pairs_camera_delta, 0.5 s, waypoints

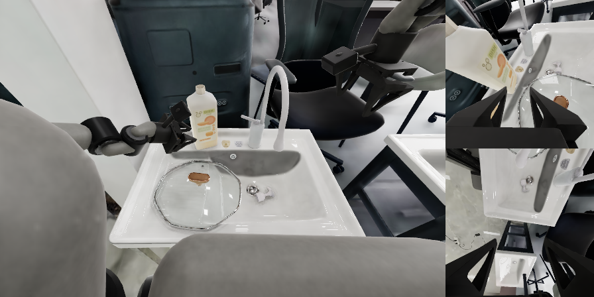R 298 -108 387, -1 69 72, -17 -71 68, 86. L -104 -44 551, 64 -1 77, 45 81 -36, 43. Base. Camera 500, 0 -69 -72

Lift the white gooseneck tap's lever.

R: position x=+0 y=+0 z=-1 rotation rx=-0.4 ry=+0.0 rz=-0.2 grip=+1 | L: position x=+61 y=-9 z=+9 rotation rx=+9.0 ry=-3.8 rz=+4.9 grip=-33 | base forward=+0 left=+0 turn_left=+0.0
